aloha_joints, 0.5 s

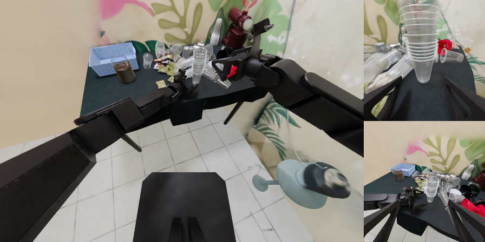R joints -45 48 54 -117 -60 -20 25, 602 -128 239, 79 57 -21, 59 -81 0, 99. L joints 46 -13 -66 55 45 -4 10, 727 -32 42, 72 -69 -8, -69 -72 -3, 87. Torso joints 133. Base. Camera 219 26 454, 51 -1 -86, 0 -100 1
[0.807, -0.225, -1.145, 0.968, 0.791, -0.078, 0.181, 0.87, -0.789, 0.846, 0.945, -2.044, -1.045, -0.357, 0.435, 0.99, 0.133, 0.000, 0.000, 0.000]

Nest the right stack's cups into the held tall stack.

[0.742, -0.393, -1.112, 1.292, 0.800, 0.013, 0.063, 0.88, -0.789, 0.846, 0.945, -2.044, -1.045, -0.357, 0.435, 0.99, 0.133, 0.000, 0.000, 0.001]
